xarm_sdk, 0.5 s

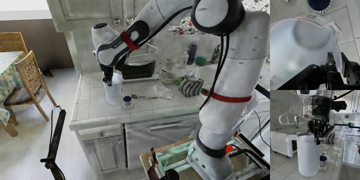R 487 346 413, 9 -4 -99, -88 46 -10, 10. Camera -216 437 925, 73 -26 -63, -34 -94 0
arm.set_servo_cartesian([486.5, 345.5, 413.4, -174.0, 0.3, -117.7])
arm.set_gripper_position(98)

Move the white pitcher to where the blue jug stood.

arm.set_servo_cartesian([488.1, 343.7, 412.7, -174.2, 0.3, -117.6])
arm.set_gripper_position(2)
